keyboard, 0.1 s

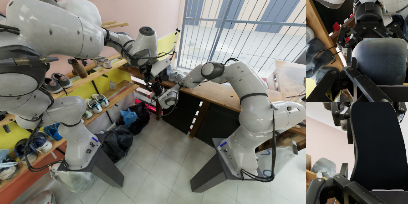R -30 432 745, -41 -91 7, 73 -28 62, 88. L -15 401 706, 3 89 46, -75 32 -57, 65. Camera 716, -1 69 72, 100 2 0

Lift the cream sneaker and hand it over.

R> d7 f18 s1 L> x39
